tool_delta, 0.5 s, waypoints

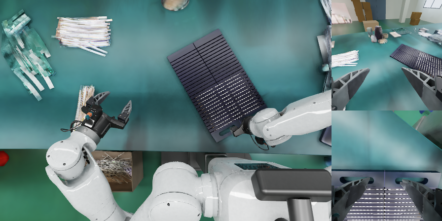R 280 884 35, -4 100 6, -88 -1 -47, 79. L -206 658 112, 34 57 75, 92 -3 -40, 79. Camera 912, -6 99 11, 100 6 0

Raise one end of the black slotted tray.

R500497509500498500500
